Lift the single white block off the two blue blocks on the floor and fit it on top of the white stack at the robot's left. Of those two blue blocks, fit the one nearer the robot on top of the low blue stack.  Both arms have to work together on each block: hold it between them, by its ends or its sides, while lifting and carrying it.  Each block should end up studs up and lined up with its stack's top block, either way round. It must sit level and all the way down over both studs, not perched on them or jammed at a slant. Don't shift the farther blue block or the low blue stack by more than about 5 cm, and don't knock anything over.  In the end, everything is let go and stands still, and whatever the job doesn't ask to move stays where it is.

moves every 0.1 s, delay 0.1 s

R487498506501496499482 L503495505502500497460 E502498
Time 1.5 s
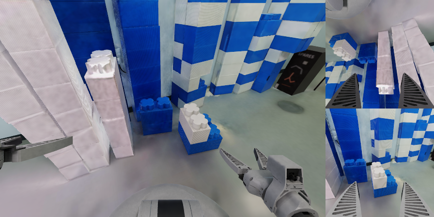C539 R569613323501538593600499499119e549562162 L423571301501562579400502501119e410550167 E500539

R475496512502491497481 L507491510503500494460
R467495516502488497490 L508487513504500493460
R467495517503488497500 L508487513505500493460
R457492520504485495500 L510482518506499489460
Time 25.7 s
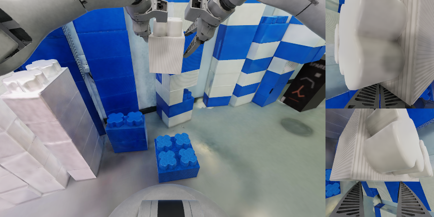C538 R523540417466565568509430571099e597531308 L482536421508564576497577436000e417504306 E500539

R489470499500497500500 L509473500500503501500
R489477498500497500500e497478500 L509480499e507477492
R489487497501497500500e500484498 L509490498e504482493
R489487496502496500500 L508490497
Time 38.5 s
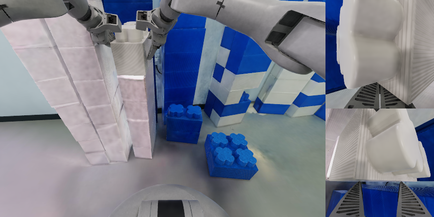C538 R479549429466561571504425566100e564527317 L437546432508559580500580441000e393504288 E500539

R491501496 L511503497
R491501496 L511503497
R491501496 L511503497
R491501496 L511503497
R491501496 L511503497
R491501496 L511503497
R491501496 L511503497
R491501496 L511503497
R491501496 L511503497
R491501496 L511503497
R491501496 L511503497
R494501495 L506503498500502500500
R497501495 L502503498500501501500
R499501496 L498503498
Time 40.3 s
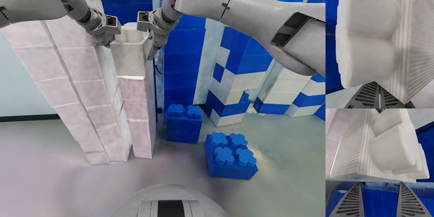C538 R480548427464561571502425566100e567528317 L436547431508559580498580441000e392504286 E500539

R504490474 L490489474
R504484466 L491484467
R505481463 L491481464
R505480462 L493481462
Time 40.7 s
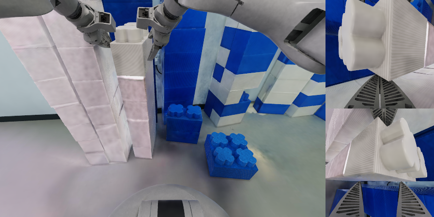C538 R481545416464562570502425567100e573526316 L434543420507560580498580440000e387504279 E500539

R505480462 L493481461
R511487465 L498490463499501499500
R518493467499500500500 L503497466497501499500
R532510478496499501500 L512515476495501498500
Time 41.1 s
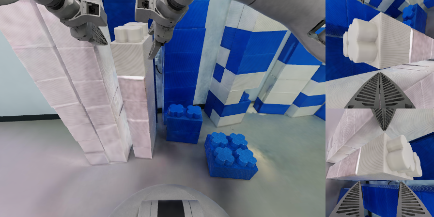C538 R484540401464562570502426567100e579523315 L433538406508560579498580440000e383504270 E500539

R543521488496499502500 L521528486494501498500
R549532493495499502500 L524537490493501498500
R549535492494498502500 L527540490492502498500
R549535493494498502500 L527540491492502498500
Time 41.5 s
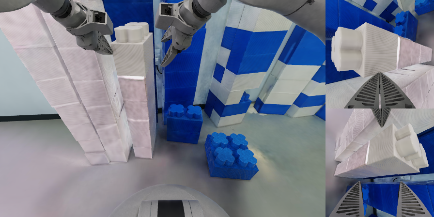C538 R499546395461564566502429571100e594529309 L441548400511566574500574433000e383504271 E500539

R549536493494498502500 L527540491492502499500
R548535492494498501500 L528540490492502499500
R549535492494498501500e538515462 L528540490492502498500
R549534492495498502500 L527540490492502498500
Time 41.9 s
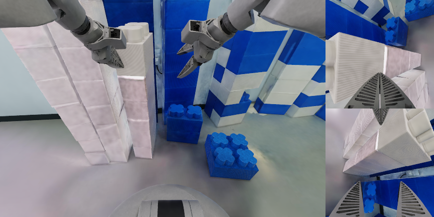C538 R517559392457568559501435576100e611537297 L451562397514574566501567426000e386506277 E500539

R550532493496499502500 L527541490492502498500
R549537495496501500500 L528543491493502498500
R548540496496502498500 L528545491493502498500
R545546498498504495500 L530549491493502499500
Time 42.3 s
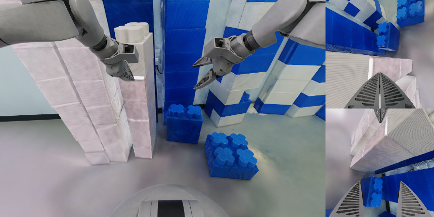C538 R535572389455571554500439579100e622541283 L462578393518579558501559420000e389508284 E500539

R544551501499507492500 L531551491493501499500
R539557504501510488500 L533554491494501499500
R536560508503512485500 L534556492496501499500
R531563507504513484500 L534558492497501499500e517533523
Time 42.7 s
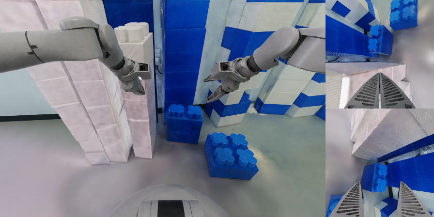C538 R552592391471576559501439579100e625546275 L474596391520583553501554416000e395515294 E500539

R527563507504513484500 L534559492496501499500
R524564503502509488500 L533560493
R522563500501506492500e492531496 L533558494
R525566494499502497500e501526480 L531557495501500501500
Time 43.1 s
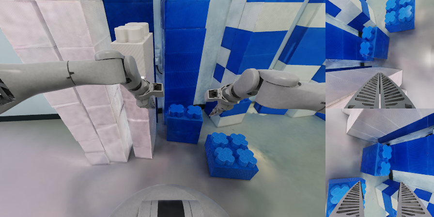C538 R564616393495576565501435576100e622555276 L486617390522584550501551414000e403527302 E500539

R523572485497498502500 L529557496502500502500
R523569481495495507500 L527555496502499503500
R523564480494493509500 L525551497503499503500
R521552483495493508500 L522542497503499502500
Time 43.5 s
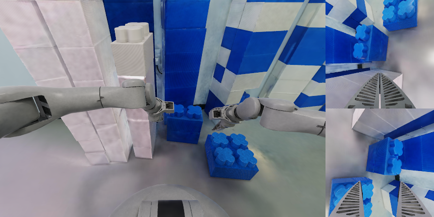C538 R571642389489578562501438578100e624561267 L497638390518582554501554416000e414541308 E500539

R517544484495494507500 L518536497502499502500
R511533487496496506500 L513526498
R508524491498497504500 L510520498501500501500
R504513495 L505510500
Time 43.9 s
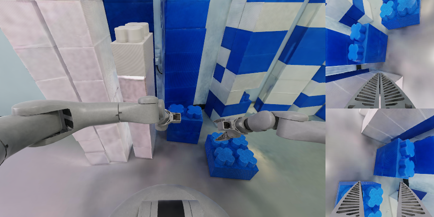C538 R577657384477579557500442581100e626561261 L503650390516581556500557418000e422550310 E500539

R502506497 L503505498
hold
hold
hold
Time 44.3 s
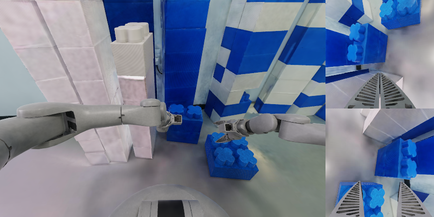C538 R578659384476579556500442582100e626561260 L504651390515581556500557418000e424552310 E500539

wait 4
B501498499
B503493498
B505489497
B507485496
B508482495
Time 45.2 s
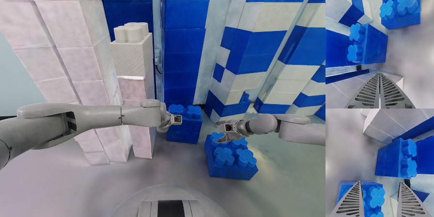C538 R578659383476579556500442582100e626561260 L503651390515581557500557418000e424552310 E500539

B509480495
B509479495
B510479495
B510479496
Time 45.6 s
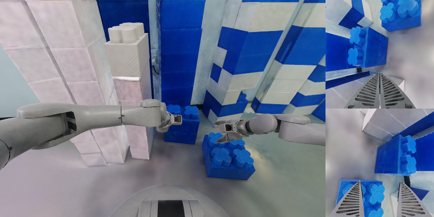C538 R578659383476579556500442582100e626561260 L504651390515581557500557418000e424552310 E500539

B510479496
B510479495
B510479495
B510479495
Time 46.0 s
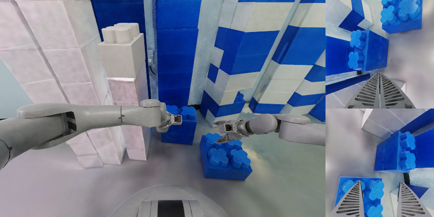C538 R578659383476579556500442582100e626561260 L504651390515581557500557418000e424552310 E500539

B510479495
B510479496
B510479496
B509479495
